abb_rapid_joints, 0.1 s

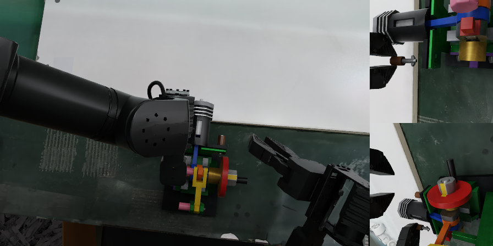R joints -70 -95 92 -154 47 -5 44, 316 -139 142, 50 41 -76, 2 88 48, 31. L joints -125 17 -136 -126 -3 17 -51, 382 50 82, 35 1 -94, -2 100 1, 15. Camera 203 9 893, 18 2 -98, 9 -100 0
T_ROB_R: MoveAbsJ [-70.3,-95.4,92.0,-154.1,47.4,-5.2,44.3], vmax, fine, tool0;
T_ROB_R: g_MoveTo 31.2;
T_ROB_L: MoveAbsJ [-124.8,17.3,-135.6,-126.0,-2.8,17.1,-51.4], vmax, fine, tool0;
T_ROB_L: g_MoveTo 15.4;

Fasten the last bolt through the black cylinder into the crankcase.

T_ROB_R: g_MoveTo 32.0;
T_ROB_L: MoveAbsJ [-124.2,17.0,-135.7,-126.4,-4.1,17.3,-51.0], vmax, fine, tool0;
T_ROB_L: g_MoveTo 0.0;
